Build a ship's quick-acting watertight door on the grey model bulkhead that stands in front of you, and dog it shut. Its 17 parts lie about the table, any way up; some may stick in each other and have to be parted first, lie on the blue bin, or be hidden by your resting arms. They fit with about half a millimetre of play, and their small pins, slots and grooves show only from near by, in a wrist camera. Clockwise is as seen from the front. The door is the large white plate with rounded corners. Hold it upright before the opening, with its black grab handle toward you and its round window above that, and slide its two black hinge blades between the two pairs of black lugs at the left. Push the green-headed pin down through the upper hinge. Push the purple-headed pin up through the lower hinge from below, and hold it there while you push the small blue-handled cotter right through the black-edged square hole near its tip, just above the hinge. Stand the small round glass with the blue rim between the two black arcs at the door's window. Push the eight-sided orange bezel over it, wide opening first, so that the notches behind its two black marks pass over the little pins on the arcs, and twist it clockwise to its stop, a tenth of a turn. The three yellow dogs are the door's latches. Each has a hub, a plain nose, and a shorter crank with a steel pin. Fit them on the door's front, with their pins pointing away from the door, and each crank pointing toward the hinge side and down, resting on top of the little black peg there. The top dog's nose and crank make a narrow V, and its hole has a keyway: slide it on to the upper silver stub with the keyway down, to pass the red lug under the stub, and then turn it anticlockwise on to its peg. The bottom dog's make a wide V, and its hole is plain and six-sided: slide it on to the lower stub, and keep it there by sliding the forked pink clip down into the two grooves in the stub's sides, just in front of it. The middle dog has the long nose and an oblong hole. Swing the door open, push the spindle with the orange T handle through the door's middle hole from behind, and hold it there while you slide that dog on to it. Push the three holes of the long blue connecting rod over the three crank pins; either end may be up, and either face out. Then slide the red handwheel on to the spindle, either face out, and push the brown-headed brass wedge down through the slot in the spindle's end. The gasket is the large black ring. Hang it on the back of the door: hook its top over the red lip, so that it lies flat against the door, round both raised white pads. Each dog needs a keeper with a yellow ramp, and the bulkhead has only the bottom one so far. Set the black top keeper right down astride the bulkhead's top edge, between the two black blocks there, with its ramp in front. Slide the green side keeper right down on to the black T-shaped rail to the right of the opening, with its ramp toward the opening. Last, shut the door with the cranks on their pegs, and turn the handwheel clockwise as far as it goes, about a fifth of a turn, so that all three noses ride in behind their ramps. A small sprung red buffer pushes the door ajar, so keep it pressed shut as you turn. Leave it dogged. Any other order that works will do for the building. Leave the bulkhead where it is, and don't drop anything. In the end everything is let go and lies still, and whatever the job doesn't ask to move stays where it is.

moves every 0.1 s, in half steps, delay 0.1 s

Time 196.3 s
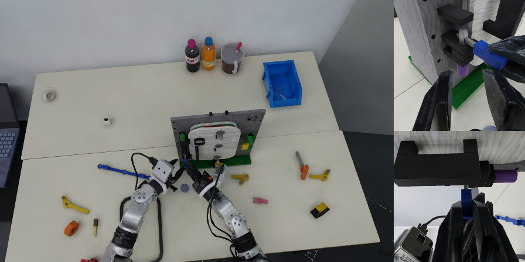C564 R485722334436500576499600500009e538729258 L484728336558535573578501438028e443714258

L486520495494496501500
L486520495494496501500
L486520495494496501500
L486520495494496501500
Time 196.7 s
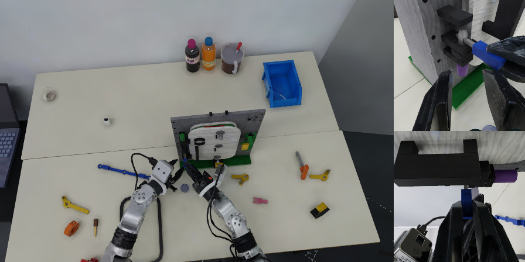C564 R485722334436500576499600500009e538729258 L484728335559535573578500437028e443714258

L486518499494496503500
L488516499494496503500
L490514501496496504500
L492508501
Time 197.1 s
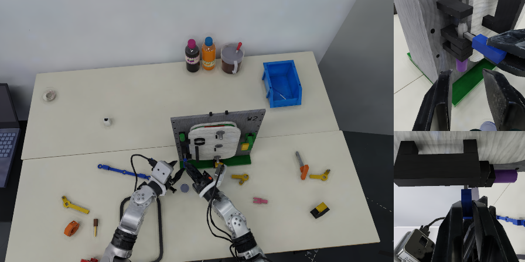C564 R485722334436500576499600500009e538729258 L483729335558536573578499438028e443714257

L494506499
L498504500
hold
hold
